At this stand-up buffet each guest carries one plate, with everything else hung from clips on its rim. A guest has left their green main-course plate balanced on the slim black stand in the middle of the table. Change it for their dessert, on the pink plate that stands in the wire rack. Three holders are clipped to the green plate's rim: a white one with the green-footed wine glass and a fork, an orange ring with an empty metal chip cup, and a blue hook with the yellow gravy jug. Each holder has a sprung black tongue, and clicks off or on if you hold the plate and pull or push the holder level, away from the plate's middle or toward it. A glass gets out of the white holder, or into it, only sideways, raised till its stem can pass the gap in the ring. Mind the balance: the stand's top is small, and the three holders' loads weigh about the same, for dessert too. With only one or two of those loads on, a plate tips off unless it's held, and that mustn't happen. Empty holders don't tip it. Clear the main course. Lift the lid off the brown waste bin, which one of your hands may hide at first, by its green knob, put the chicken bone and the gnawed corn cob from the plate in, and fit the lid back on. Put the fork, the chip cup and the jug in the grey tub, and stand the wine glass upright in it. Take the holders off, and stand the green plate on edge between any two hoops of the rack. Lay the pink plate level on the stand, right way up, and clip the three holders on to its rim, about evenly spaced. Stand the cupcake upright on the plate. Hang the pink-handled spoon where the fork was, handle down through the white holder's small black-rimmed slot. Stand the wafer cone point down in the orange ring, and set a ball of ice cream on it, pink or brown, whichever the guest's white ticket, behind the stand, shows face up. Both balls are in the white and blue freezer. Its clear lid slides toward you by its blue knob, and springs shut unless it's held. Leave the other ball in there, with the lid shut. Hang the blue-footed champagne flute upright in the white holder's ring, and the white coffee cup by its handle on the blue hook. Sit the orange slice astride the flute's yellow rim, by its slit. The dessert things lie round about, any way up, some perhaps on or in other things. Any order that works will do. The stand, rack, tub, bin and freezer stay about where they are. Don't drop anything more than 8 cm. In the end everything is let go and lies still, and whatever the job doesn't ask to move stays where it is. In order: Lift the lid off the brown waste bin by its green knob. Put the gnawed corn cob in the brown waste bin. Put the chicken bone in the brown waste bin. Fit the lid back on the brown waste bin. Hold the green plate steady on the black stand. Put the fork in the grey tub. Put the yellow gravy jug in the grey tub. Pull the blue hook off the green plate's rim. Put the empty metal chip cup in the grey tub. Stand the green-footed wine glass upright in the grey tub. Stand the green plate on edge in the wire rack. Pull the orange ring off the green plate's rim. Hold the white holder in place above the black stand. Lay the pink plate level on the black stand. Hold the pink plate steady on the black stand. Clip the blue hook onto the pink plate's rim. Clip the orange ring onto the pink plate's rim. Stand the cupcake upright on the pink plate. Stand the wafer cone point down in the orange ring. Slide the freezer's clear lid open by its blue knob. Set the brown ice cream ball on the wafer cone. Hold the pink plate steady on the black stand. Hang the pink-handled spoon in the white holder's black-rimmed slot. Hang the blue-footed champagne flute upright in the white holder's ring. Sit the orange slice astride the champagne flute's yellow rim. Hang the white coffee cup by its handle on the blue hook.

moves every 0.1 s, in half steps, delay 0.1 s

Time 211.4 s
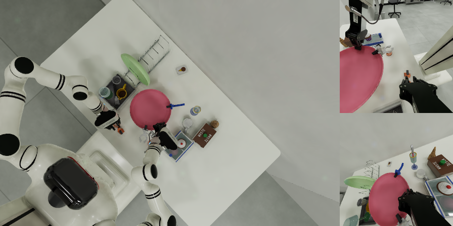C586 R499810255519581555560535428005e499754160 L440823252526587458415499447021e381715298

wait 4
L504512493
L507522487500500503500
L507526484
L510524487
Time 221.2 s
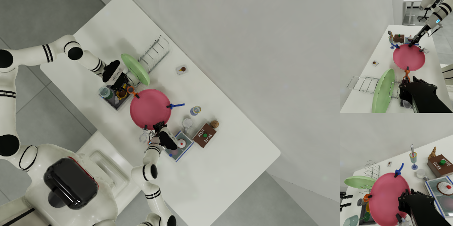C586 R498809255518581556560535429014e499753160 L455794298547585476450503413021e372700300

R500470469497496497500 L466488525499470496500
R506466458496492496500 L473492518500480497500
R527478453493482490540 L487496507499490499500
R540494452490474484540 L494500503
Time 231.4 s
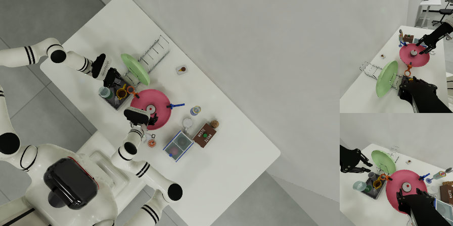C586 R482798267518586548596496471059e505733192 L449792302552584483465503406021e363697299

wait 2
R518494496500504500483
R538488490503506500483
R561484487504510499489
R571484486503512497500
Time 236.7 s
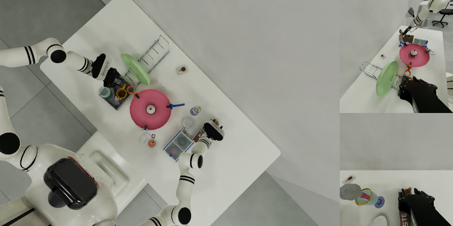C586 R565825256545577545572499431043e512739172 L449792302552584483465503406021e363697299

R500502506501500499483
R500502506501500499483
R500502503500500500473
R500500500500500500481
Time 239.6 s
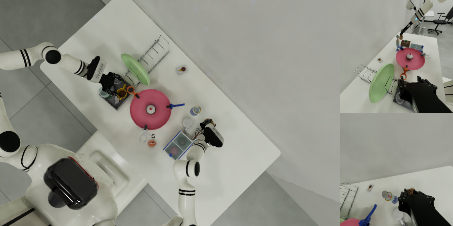C586 R552799256538577552561521424024e518733160 L449791295561575476463500407056e356703297

R458470492513512516490 L496500476489498492500
R456474490513510516490 L497498475489500489500
R446470489516514521490 L499496467489502486500
R458478492511510517490 L497500475489498492500
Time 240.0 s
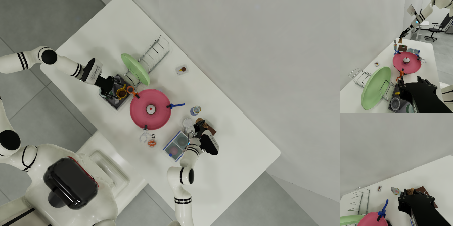C586 R543793255534575557551536422024e517735155 L449791290566569471463497407056e352708294

R456484493514508520490 L499498473489500489500
R442480493520510525490 L500494466486502483500
R458490494513506516490 L499500476489500492500
R456498496514502517490 L500500477490498490500
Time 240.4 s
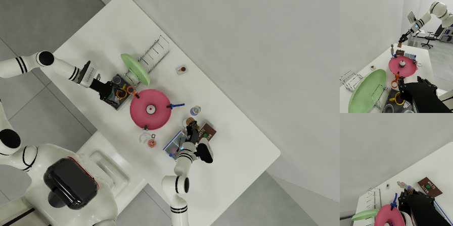C586 R533788254527573563540551424024e514738149 L448790284571561465461492408056e348715291

R441496497521502527490 L500496469487500484500
R429498497524502533490 L494498460483500483500
R431500499524502533490 L499496462483500483500
R431502499525502531490 L499496462483500483500
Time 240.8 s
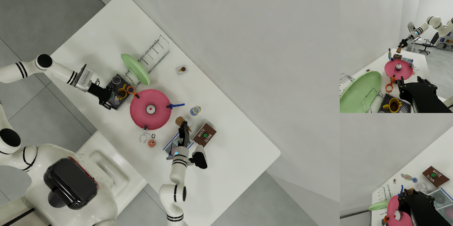C586 R520787254513565575527570434024e507743140 L448789277578548459460488409056e345723286

R432500500527502532490 L499494462483500483500
R431502499525502534490e458512452 L499494462483500483500
R434502499525502534490 L499494462483500483500
R436502499525502531490 L499496462483500483500
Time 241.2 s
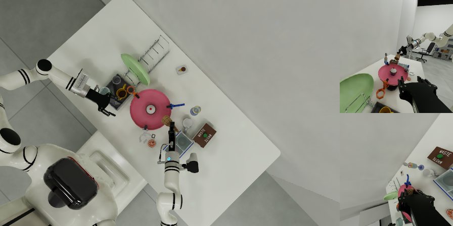C586 R507787254501553585511584447024e500746131 L448789270582535455457484411056e344731281

R441502497524504533490 L499494462483502483500
R439504499524502533490 L500494460483502483500
R442504499523500534490 L500494460484500482500
R459506496517502531490 L500496469486500486500
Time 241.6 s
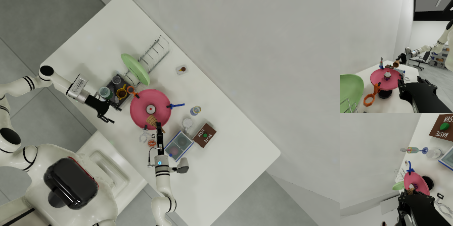C586 R491787254490537592491592462023e499743127 L447788262585519450454480414056e346739276

R483502497513500518490e596428562 L500496486493500493500
R467502499520492520490e586444578 L501496490494500494500
R453488499527482518490e554474573 L501498493
R439488499524482524490 L500500497
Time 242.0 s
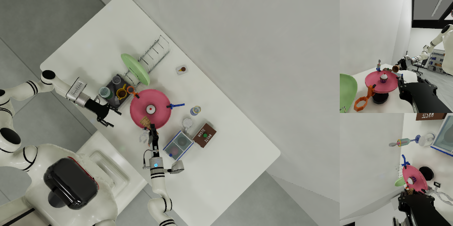C586 R482790253482523596470591472023e512736137 L447787259586511449453477415056e348743273

R436500499520486528490
R436504499517486528490
R456500501513490518490
R462498501510492516490
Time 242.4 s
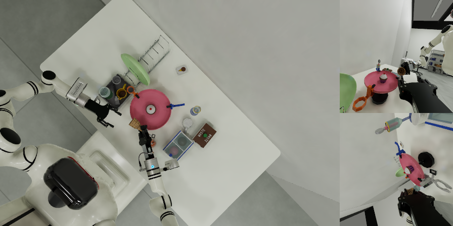C586 R473791252472510595457587478023e512740145 L447787259586511449453477415056e348743273

R463500500509492517490
R463502497509492517490
R472498500509494514490
R475500500506496508490
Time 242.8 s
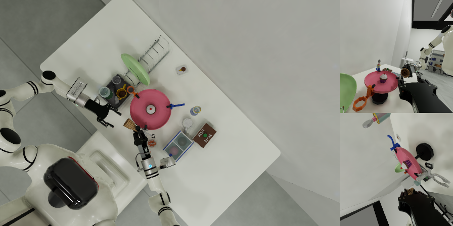C586 R467792251466501594448583480023e509745149 L447787259586511449453477415056e348743273

R479500501504496507490
R480502500504496510490
R482502499504496510490
R479500499506496508490
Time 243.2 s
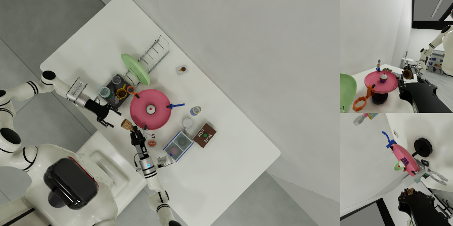C586 R464792251464497593444581481023e506748152 L447787259586511449453477415056e348743273

R483500500503496506490
R489500500
R494498500e493506496
R494498500e492506494
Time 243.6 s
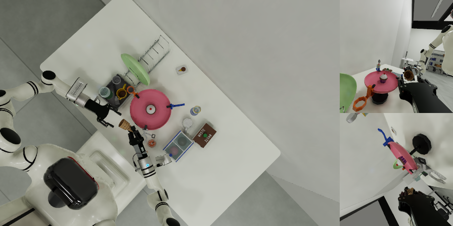C586 R462792251463494593442579481023e504750153 L447787259586511449453477415056e348743273

R496502499
hold
hold
hold
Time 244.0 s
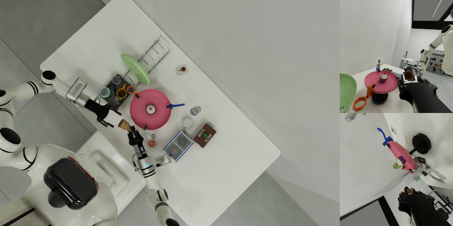C586 R461793251462494592442579481023e503750153 L447787259586511449453477415056e348743273

L510500493501498501500
L518500487
L520502483
L520504486500498503500
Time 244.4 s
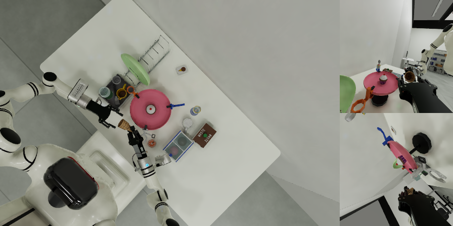C586 R461792251462494592441579481023e503750153 L450787257586512451454478414056e347743272

L517502486
L514504489
L511504492
L511502492
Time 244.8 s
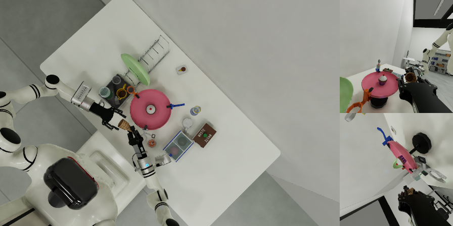C586 R461792251462494592442579481023e503750153 L453788255586512451455477414056e348744272

L513500490
L510500490
L508500492
L508500494
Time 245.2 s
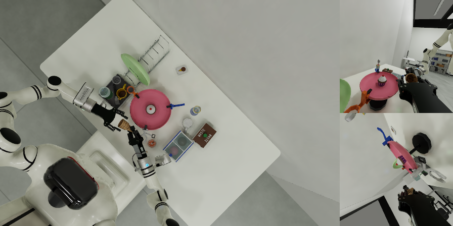C586 R461792251462494592442579481023e503750153 L454788254587512451455477414056e348745271

L506500494500500500470
L504500496500500500470
L501500496500502500480
L501500499500500500486
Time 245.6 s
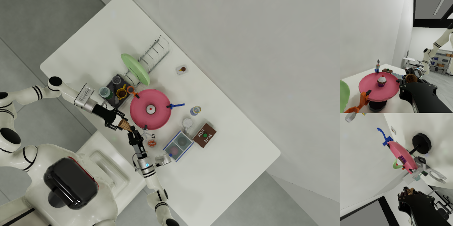C586 R461793251463494593442579481023e503750153 L455788254586512451455478414041e349745271

L501500499500500500486
L500500497500500500486
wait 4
R499498499501500501517
R499498499501500501517
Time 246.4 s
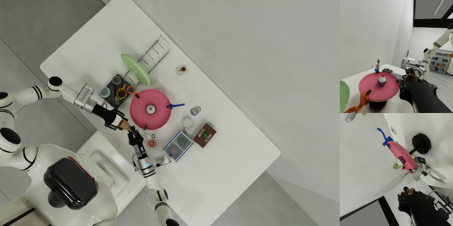C586 R461793251463494593441579481025e503750153 L455788254586513451455478414041e349745271

R500500500500500500513
R503502500
R503502500
R504502501
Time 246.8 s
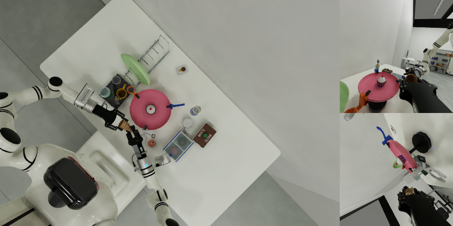C586 R461792251462493592441579481039e503750153 L455788253586512451454478414041e349745271

hold
R507500484
R513500470
R520506449
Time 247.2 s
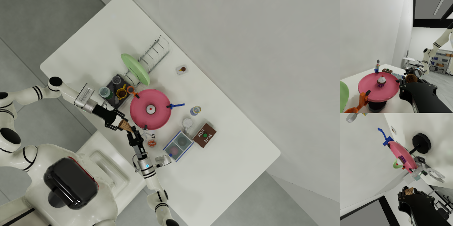C586 R462792249462493592441579482039e503750151 L455788253586512451454478414041e349745271

R527506436
R521506456
R525510477492494489500 L501496516504500507490
R528512483486488480500 L501492530509502514490
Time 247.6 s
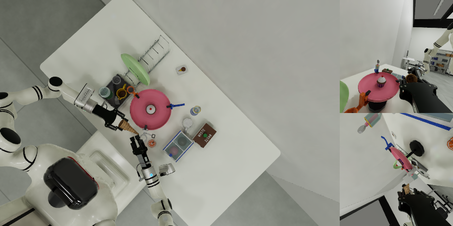C586 R466793240462495592442579480039e505747147 L455788254586513451455477414041e348744272

R542514486482486473500 L504484552517504523490
R541514487480484472500 L506480565521504530490
R530508493487490482500e533452496 L504484547517504517490
R530508493487490482516e528452497 L503486545517504517490
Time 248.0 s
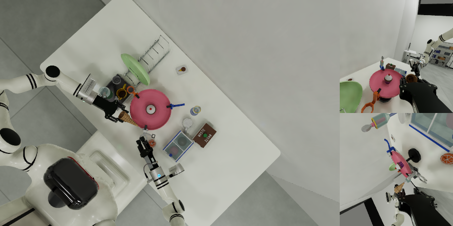C586 R473796238454512588458584466039e515735147 L456784263582531452457477413041e347732282

R533512490482486476516 L501484558517504528490
R530506496487490482510 L506482548518504518490
R530506496487488482500 L504484547518504518490
R531512491482484476500 L501484555517504528490
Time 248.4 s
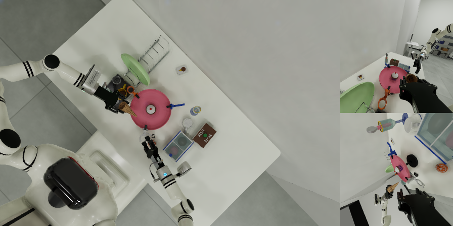C586 R478797236449527582471584455054e521725148 L456782273575548454459479411041e351720291

R530504499489490480500 L507480549517504517490
R530506496489490480500 L504482547516506518490
R531512491482484476500 L500484557517504528490
R528504500490490482500 L510478549517504517490
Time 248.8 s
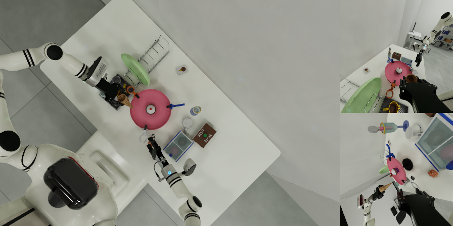C586 R483800235447543573488581443054e525715153 L457779282564564457461480410041e358707297

R528504500489488480500e506462517 L506482545516506518490
R533514493482484476500 L501484558517506528490
R530504501491488480500 L510478547516504516490
R527506499489488480500 L509496528516506516490
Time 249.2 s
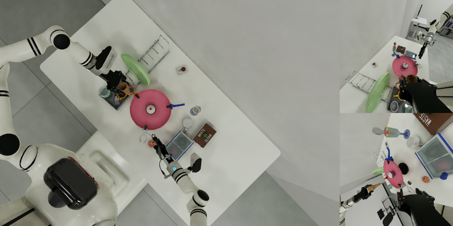C586 R489801234448557564504576435054e526706159 L458775293552577464461483409041e370697300

R535514493482486476500 L497516531521510524490
R544510504482482470500 L510532518530516521490
R544514501482480470500 L507556499530518518490
R542512506482480470500 L504556487524518513490
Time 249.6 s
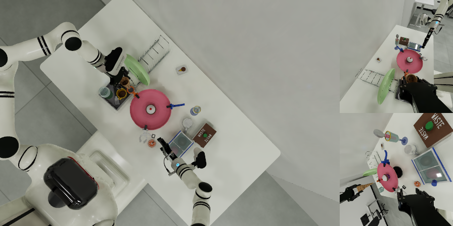C586 R498805232455575548526563427054e525696169 L458782298535591476456493410041e380693300

R538516504480480472500 L506542492518514507490
R535516507482480470500 L506520494508508503490
R537518506482480470500 L504506496
R535518507480478472500 L504500499
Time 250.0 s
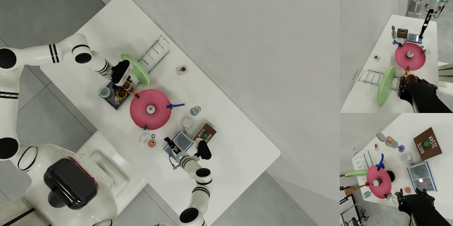C586 R506809232467589530546543423054e519689183 L458787297531593481451498413041e384693300

R537520508480478472500 L504500499
R531520508480478472500
R528520506480480475500
R514512506489486486500
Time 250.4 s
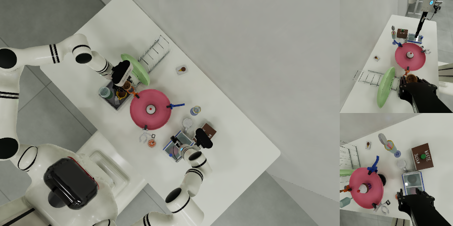C586 R514812233481597515561524424054e512688195 L458787297531593481451498413041e384693300

R511512503490488487500e480508525
R517514497489490486500
R516510504490488487500
R510510501492490489500
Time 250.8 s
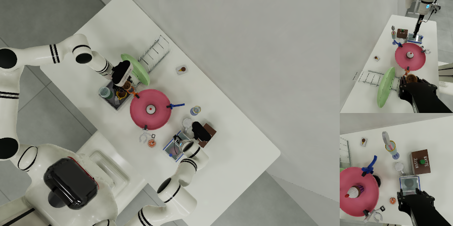C586 R519815233491599506569510428054e506690202 L458787297531593481451499413041e384693300

R506508503494494492500
R506508503496494493500
R511508503494494492500
R508508503493494493500
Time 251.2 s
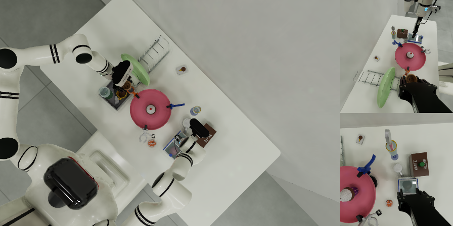C586 R521816234497600501572503431054e503692206 L458787297531593481451499413041e384693300

R506506503494494494500
R501504501
hold
hold
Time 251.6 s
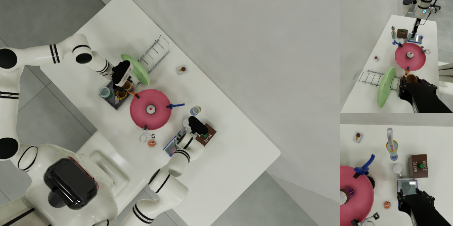C586 R522817234500600499574500432054e501693208 L458787297531593481451499413041e384693300

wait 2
L500506500
L500514500501500499490
L500526500
L496536499
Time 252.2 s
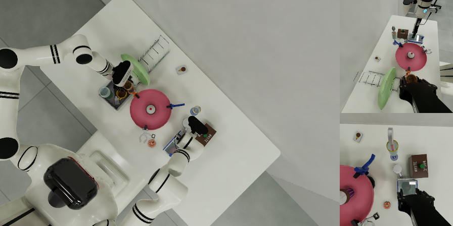C586 R522817234500600499574499433054e500693208 L459789297532593482450500413041e384694300

L497540497
L496540499
L497540497
L497538497
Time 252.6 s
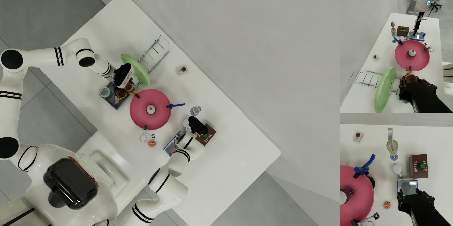C586 R522817234500600499574499433054e500693208 L459797297532593482450500413041e385699300

L497524497
L496520499
L499520501
L496522499
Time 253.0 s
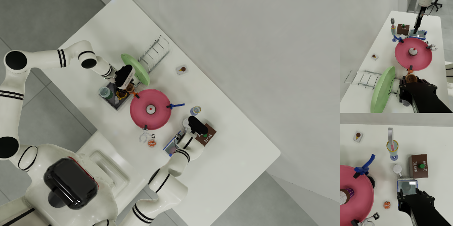C586 R522817234500600499574499433054e500693208 L459802297531593482450500413041e386702300

L499518499
L496512499
L497510500
L497514500
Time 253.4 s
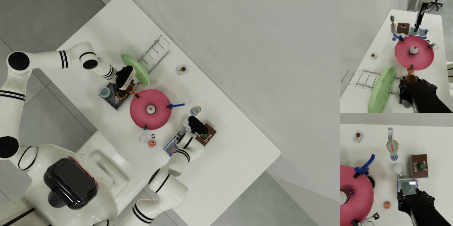C586 R522817234500600499574499433054e500693208 L459804297531593482450500413041e386704300

L496512499
L496510499
L497508500
L497506500
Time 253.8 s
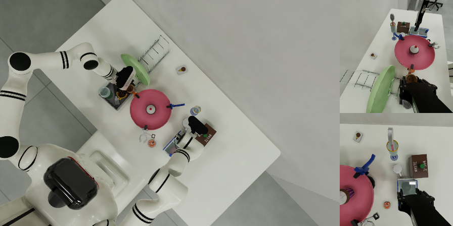C586 R522817234500600499574499433054e500693208 L459806297531593482450500413041e387705299

L497504500
L497502500
L497502500
L497502500
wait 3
L499500499500500500518
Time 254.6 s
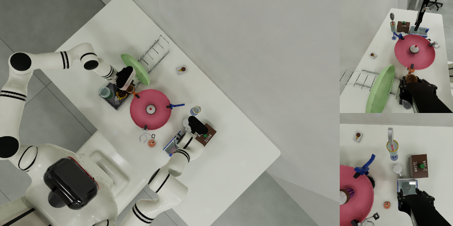C586 R522817234500600499574499433054e500693208 L459806297531593482451500413041e387705299

L499500499500500500518
L500500500500500500514
hold
hold
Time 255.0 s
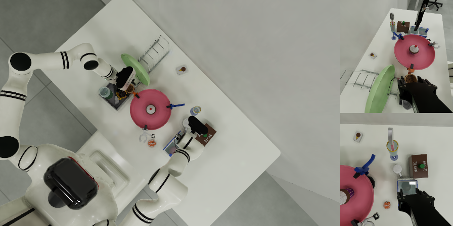C586 R522817234500600499574499433054e500693208 L459806296531593482451499413057e387705299

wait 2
L494486503
L489470506
L486450506
L486436503
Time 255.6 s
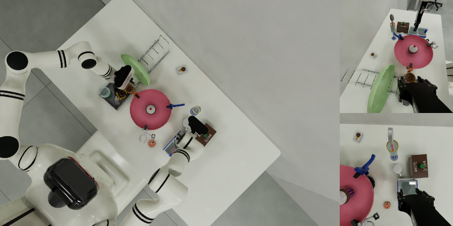C586 R522817234500600499574499433054e500693208 L456801297531593482451499413057e385702300

L508452477499500496500
L531476452497502494500
L534490446497504494500
L534496446497504494478
